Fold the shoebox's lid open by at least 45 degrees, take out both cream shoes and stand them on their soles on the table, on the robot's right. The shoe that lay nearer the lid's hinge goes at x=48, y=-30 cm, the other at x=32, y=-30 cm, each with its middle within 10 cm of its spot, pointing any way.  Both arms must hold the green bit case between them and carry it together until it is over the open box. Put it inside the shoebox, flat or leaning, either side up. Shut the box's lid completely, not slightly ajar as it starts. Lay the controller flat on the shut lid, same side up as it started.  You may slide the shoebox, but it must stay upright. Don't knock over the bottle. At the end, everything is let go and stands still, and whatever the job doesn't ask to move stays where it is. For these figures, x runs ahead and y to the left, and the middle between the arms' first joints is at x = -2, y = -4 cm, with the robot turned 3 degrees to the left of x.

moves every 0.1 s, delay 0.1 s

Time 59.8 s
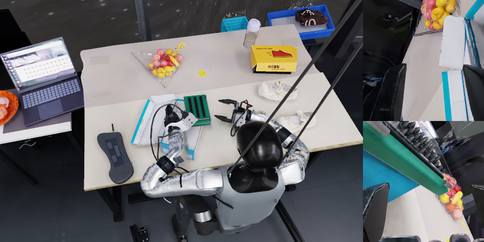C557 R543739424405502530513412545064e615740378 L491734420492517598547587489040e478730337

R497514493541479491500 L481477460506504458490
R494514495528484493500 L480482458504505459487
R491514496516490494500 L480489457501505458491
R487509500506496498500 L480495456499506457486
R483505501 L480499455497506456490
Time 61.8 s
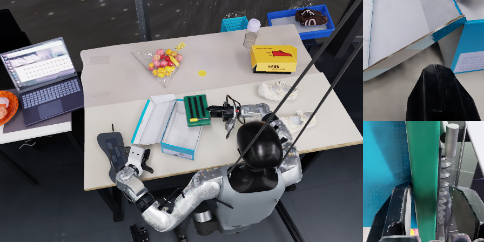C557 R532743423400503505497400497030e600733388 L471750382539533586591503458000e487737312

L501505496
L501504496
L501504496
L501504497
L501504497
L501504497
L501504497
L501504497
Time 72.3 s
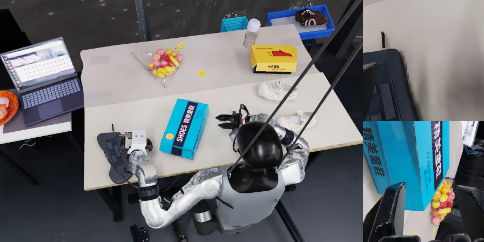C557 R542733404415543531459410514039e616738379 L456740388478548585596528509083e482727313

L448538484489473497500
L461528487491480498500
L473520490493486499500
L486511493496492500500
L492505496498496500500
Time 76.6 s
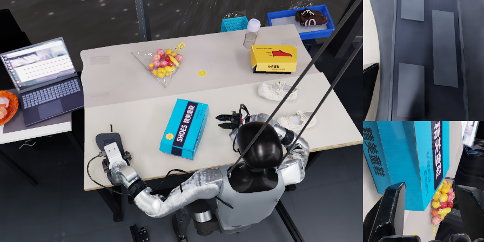C557 R542733404415543531459410514039e616738379 L434768384468562572592504538083e480733322

L502500502500501499476
L502500502500501499476
L502500502500501500478
L503501502501501500478
L503500502501501500478
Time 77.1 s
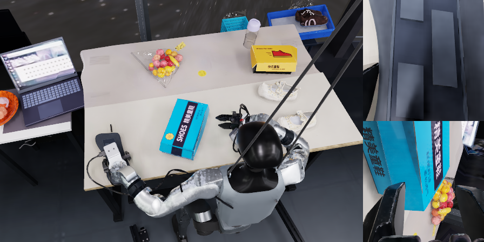C557 R542733404415543531459410514039e616738379 L434768384469562572592503538081e480732322

L503496502
L502493501
L502487501
L502481503
L502473505
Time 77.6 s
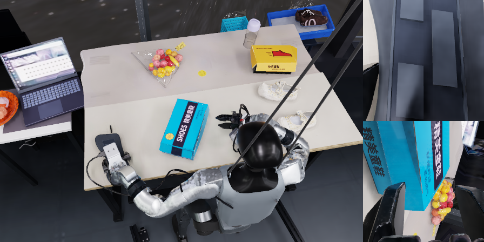C557 R542733404415543531459410514039e616738379 L434767383468564570592503539081e480731322

L502468506
L502466505
L503465505
L503475505
L503486505
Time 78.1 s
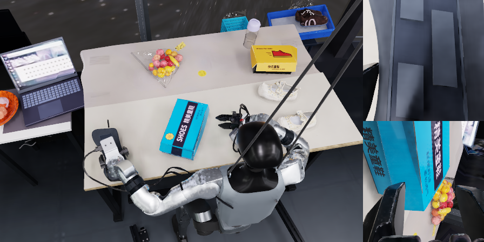C557 R542733404415543531459410514039e616738379 L433755383468563571592503539081e478726322

L503495504
L502495504
L502495505
L502495505
L502495505
L502495505
L502495505
L502495505
L501496504
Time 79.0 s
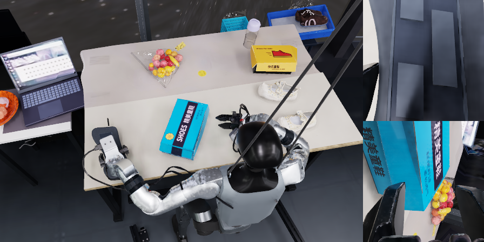C557 R542733404415543531459410514039e616738379 L434754383469563571592502539081e478725322

L501496503
L500498502
L500498501
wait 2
L508493508
L515486516
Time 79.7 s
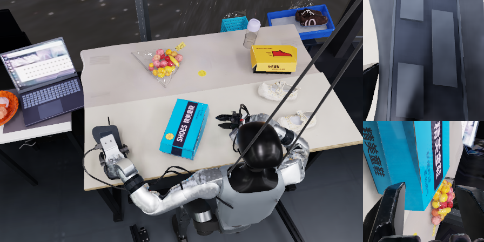C557 R542733404415543531459410514039e616738379 L434753384469562572593503538081e478725323

L530476529
L539470535
L548472536499503499490
L551480531497505499490
L555489524495510500490
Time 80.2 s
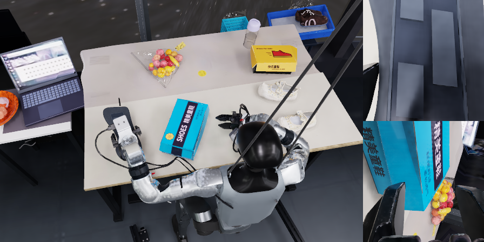C557 R542733404415543531459410514039e616738379 L448739399470558576593501537081e476724332

L559494521495515500490e499491515
L565502514495521500490e498487501
L570504513497524499490
L576503512499528497490
L575503510499529499490
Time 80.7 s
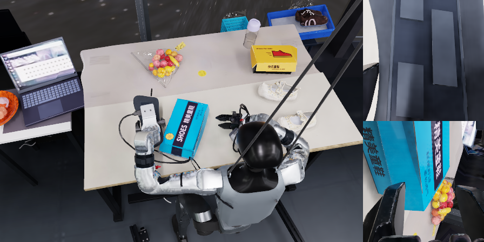C557 R542733404415543531459410514039e616738379 L475736408490561579599503511081e476721339

L574505508499529499490e500484505
L573507506498529499490e500481507
L559510505499523498490
L547513505499518496490
L524519502498509498490
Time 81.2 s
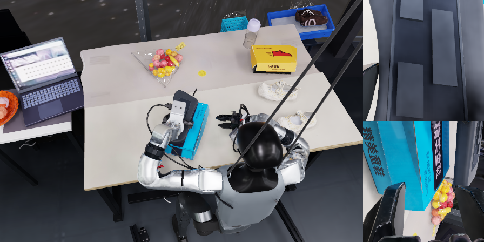C557 R542733404415543531459410514039e616738379 L505737411522561576595504469081e476716342

L509519503499504499490
L500515503
L499509503
L500501504
L500501503
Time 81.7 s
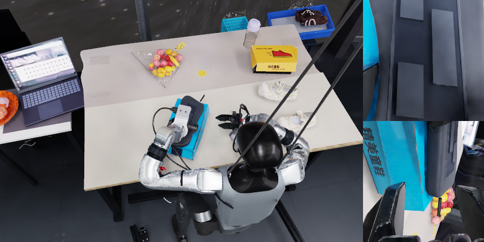C557 R542733404415543531459410514039e616738379 L509744410528563573593502463081e476720344

L500500503501499500514
L500500503
L500500502
L500502501
L499502501
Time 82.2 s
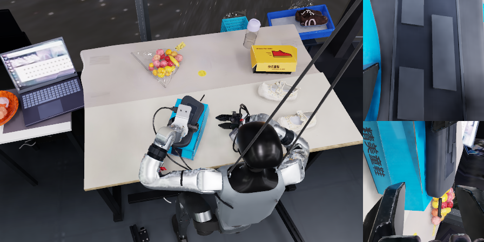C557 R542733404415543531459410514039e616738379 L509743411527561574593503464083e476720344

L499503500
L500502500
L500502500
L500497500
L499492501
L499487500500500500500
L497487498499501499500
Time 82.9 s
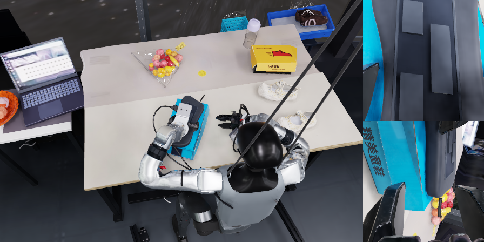C557 R542733404415543531459410514039e616738379 L509740412527560575593504463083e476719344

L490476497503504501500
L483463496508507502500
L480465498509506503500
L482474498507504502500
L488486500504502501500
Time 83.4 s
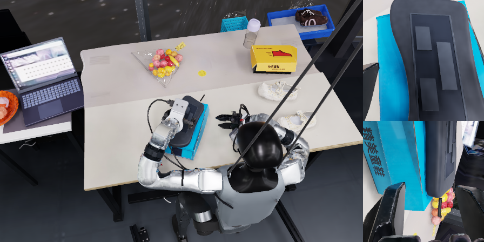C557 R542733404415543531459410514039e616738379 L505728410533554577589509456083e476715341

L492496500e500498496
L495501501e500498497
L497502501
L498502501
L497503501
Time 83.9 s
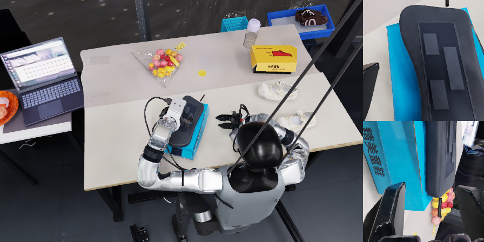C557 R542733404415543531459410514039e616738379 L503725410533552579588513455083e476714340

L497503501
L497503501
L497504501
L497504501
L497504501
L497504501
L497503501
L497504501
L497504501
L497503501
L497503500
L497503500
L497503501
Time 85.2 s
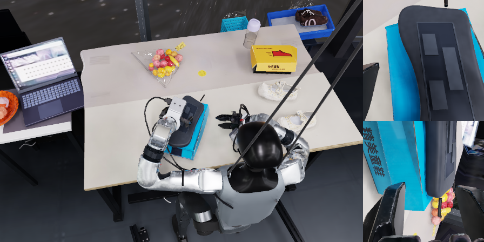C557 R542733404415543531459410514039e616738379 L503725410533552579588512454083e476714340

L497504501
L497504500
L497503501
L497503501
L497504501
L497503501
L497503501
L497503501
L497503501
L497503501
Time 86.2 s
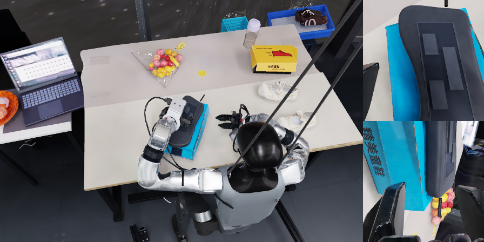C557 R542733404415543531459410514039e616738379 L503725410533552578588512454083e476714340

L498502500
L498502500
L498503500
L498502500
L498502500
L498503500
L498503500
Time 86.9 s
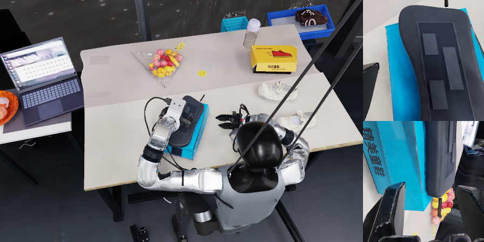C557 R542733404415543531459410514039e616738379 L503725410534552578588512455083e476714340

done
